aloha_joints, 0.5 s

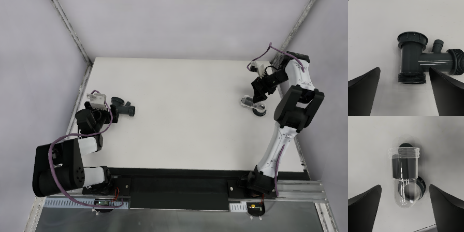R joints -18 133 121 -78 -28 -65, 431 -393 89, 14 44 -89, 75 -63 -19, 75. L joints 15 77 14 46 17 9, 344 351 86, 96 -6 -27, -8 -99 -7, 79. Camera -120 20 846, 49 1 -87, 2 -100 0
[0.255, 1.344, 0.250, 0.804, 0.303, 0.163, 0.89, -0.321, 2.321, 2.115, -1.368, -0.484, -1.138, 0.85]

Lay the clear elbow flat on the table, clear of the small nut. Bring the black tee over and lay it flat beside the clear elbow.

[0.201, 1.705, 0.176, 1.163, 0.237, 0.137, 0.89, -0.279, 2.357, 1.941, -1.194, -0.498, -1.096, 0.84]
